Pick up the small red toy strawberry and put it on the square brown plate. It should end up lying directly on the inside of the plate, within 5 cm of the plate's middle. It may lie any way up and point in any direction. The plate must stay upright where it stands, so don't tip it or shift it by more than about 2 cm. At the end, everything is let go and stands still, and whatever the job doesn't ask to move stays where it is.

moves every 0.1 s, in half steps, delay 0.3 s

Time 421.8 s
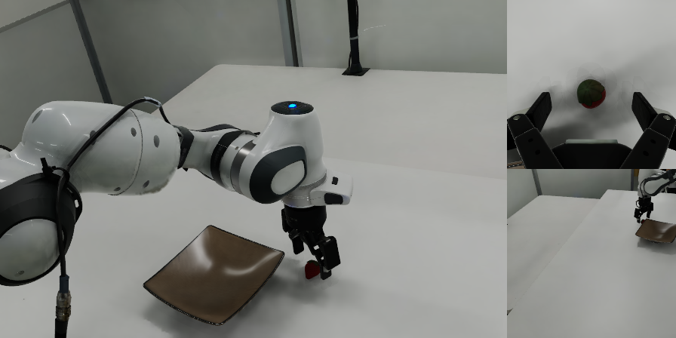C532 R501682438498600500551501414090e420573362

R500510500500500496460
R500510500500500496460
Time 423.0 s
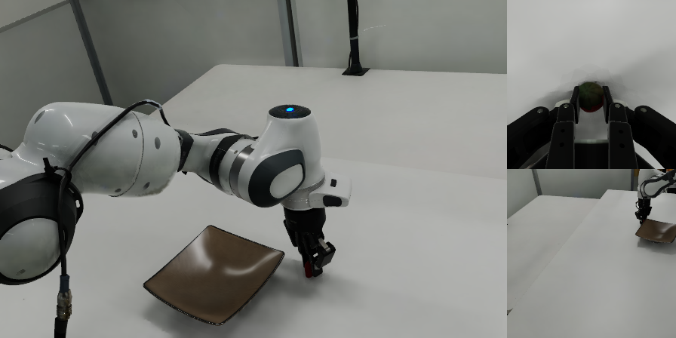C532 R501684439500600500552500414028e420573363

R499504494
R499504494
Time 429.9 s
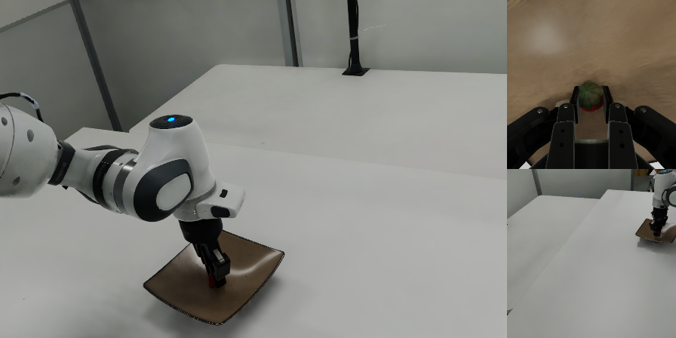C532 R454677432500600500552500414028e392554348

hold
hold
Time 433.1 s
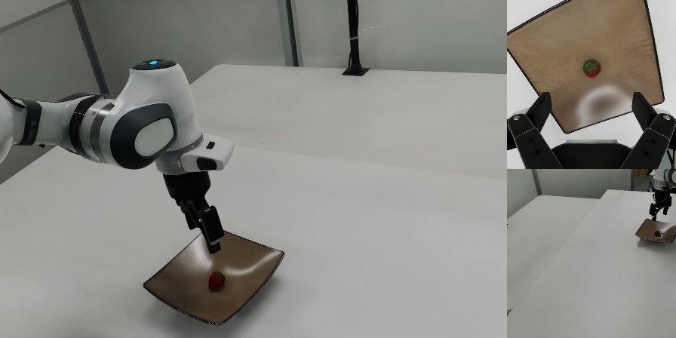C532 R454653432500600499552499414090e385552341

hold
hold
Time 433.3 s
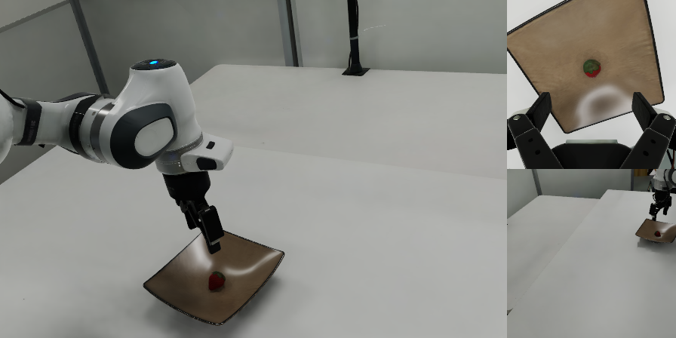C532 R454653432500600499552499414090e385552341

hold
hold
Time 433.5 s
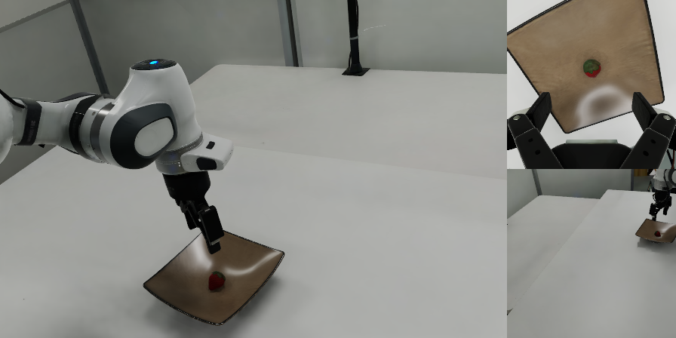C532 R454653432500600499552499414090e385552341

hold
hold
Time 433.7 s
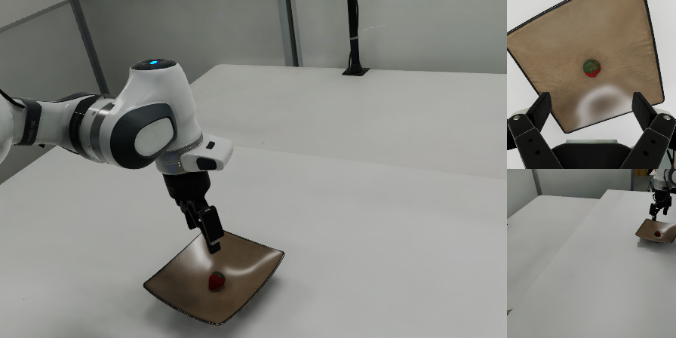C532 R454653432500600499552499414090e385552341

hold
hold
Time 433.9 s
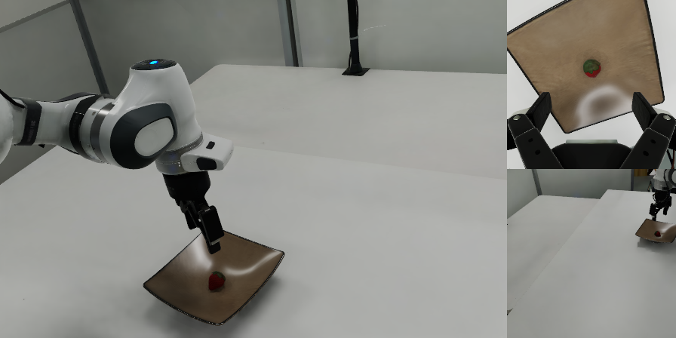C532 R454653432500600499552499414090e385552341

hold
hold
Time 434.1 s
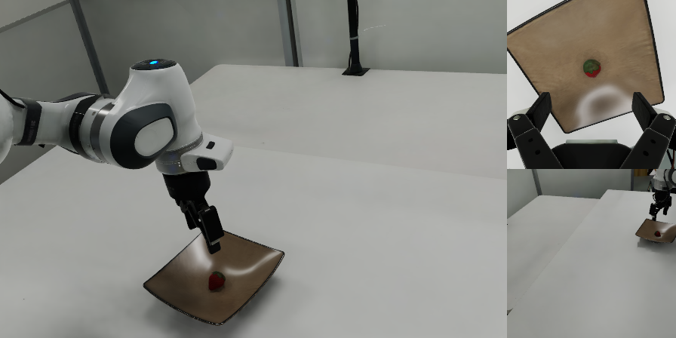C532 R454653432500600499552499414090e385552341

done
